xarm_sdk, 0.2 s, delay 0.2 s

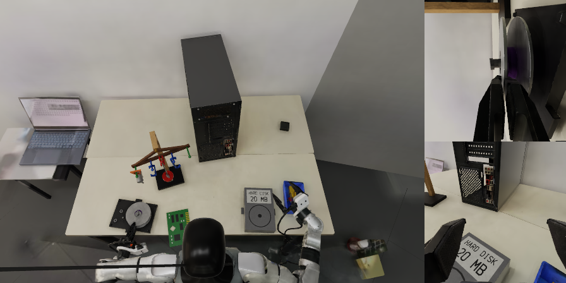R 280 -297 186, 85 52 -8, 52 -85 4, 81. L 184 326 49, 98 -17 -10, -10 1 -100, 3. Camera -83 -37 1147, 53 2 -85, -1 -100 -3
right.set_servo_cartesian([280.0, -296.5, 185.6, 152.8, -85.0, 58.7])
right.set_gripper_position(842)
left.set_servo_cartesian([184.0, 325.6, 48.5, -95.5, -0.3, -99.7])
left.set_gripper_position(30)

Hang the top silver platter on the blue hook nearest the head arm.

right.set_servo_cartesian([280.0, -296.3, 185.4, 153.5, -84.9, 58.0])
right.set_gripper_position(849)
left.set_servo_cartesian([180.5, 326.4, 48.2, -89.7, 0.3, -99.6])
left.set_gripper_position(0)
